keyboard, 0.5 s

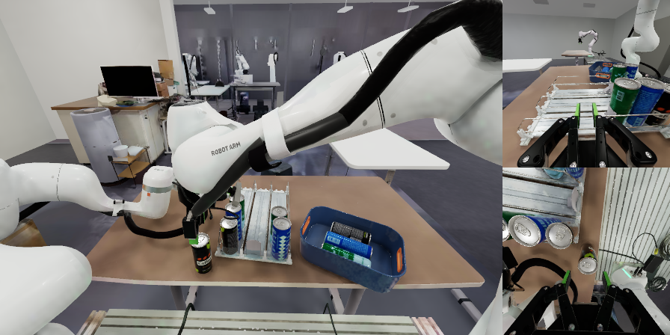R -150 420 419, -7 100 0, -1 0 -100, 72. L -70 474 674, 97 16 -15, -15 -1 -99, 26. Camera 569, 0 47 88, 100 1 0

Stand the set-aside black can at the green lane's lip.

R> d4 f19 L> d1 x1
